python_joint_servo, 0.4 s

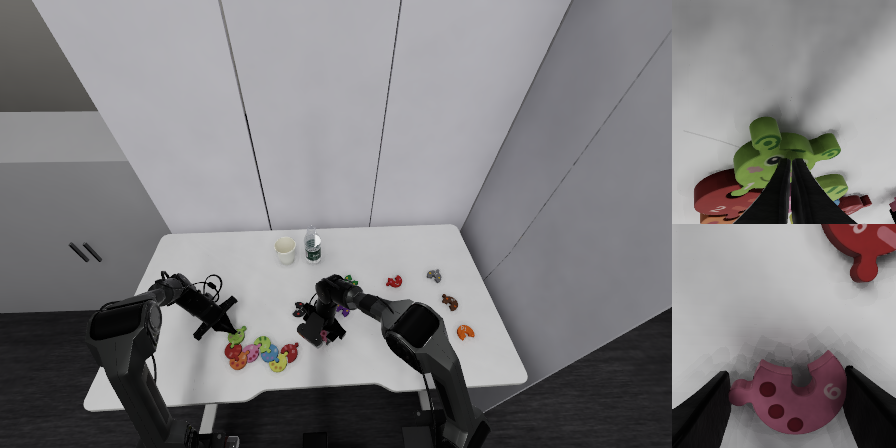R joints 43 124 -86 14 57 -108, 278 4 25, -14 15 -98, 64 77 3, 61. L joints 13 117 -65 -31 65 -9, 303 268 27, -19 -51 -84, 67 -69 27, 0. Camera -81 -15 880, 69 -4 -72, -5 -100 1
right.servo_j([0.743, 2.170, -1.497, 0.243, 0.987, -1.876])
right.gripper.move(0.061)
left.servo_j([0.226, 2.047, -1.132, -0.541, 1.134, -0.159])
left.gripper.move(0.000)

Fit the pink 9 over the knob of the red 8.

right.servo_j([0.739, 2.137, -1.488, 0.245, 0.998, -1.879])
right.gripper.move(0.050)
left.servo_j([0.223, 2.050, -1.124, -0.531, 1.119, -0.160])
